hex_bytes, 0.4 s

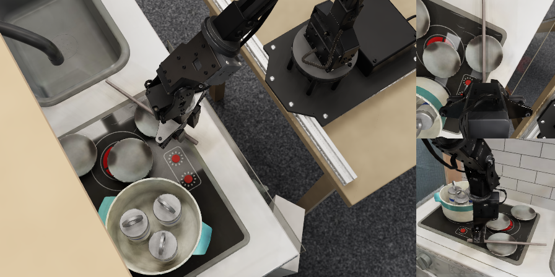R -35 653 230, -1 100 0, 58 0 81, 19. Camera 704, 0 95 31, 100 0 0

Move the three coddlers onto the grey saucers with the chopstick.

8097F48028008008009F9
